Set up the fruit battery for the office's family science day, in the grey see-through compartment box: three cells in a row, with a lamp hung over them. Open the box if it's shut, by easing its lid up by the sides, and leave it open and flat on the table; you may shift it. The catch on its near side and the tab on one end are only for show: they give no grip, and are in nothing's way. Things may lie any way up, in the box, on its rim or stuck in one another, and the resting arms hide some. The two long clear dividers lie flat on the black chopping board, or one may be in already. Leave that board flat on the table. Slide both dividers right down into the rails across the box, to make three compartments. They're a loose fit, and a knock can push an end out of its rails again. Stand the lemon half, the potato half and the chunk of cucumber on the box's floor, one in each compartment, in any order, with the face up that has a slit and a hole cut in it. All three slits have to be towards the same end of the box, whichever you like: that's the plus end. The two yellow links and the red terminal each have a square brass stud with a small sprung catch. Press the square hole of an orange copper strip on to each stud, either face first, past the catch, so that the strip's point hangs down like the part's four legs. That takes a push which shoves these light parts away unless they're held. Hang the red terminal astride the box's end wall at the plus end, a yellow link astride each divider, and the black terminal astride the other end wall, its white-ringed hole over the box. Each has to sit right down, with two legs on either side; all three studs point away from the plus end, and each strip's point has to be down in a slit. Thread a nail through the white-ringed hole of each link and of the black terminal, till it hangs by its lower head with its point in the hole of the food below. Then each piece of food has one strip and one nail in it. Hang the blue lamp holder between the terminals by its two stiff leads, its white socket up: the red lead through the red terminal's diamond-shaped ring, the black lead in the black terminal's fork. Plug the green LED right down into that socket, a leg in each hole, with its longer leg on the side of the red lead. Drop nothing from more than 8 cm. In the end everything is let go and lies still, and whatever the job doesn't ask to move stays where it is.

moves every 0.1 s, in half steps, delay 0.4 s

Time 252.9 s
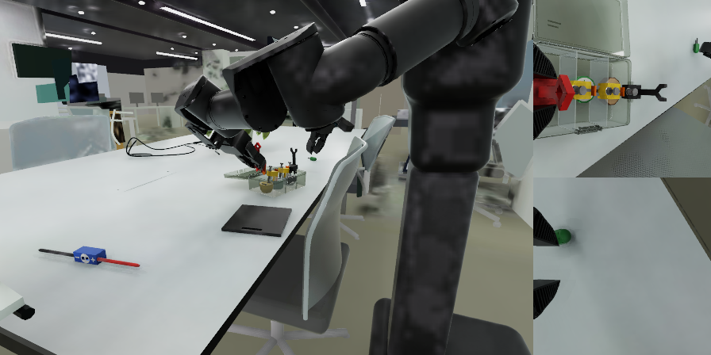C515 R550560571470592527424494436032e642466561 L495548463550565556575500433024e516495361

R510506507507496504500
R511508505505496503500
R509508504504496500500
R510508507504496500500
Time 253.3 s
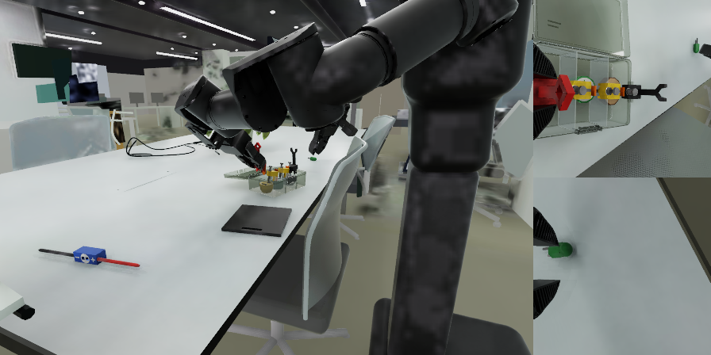C515 R552561574467589531427497432032e644464561 L495548463550565556575500433024e516495361

R508506506505496503500
R508504502
R504504496
hold
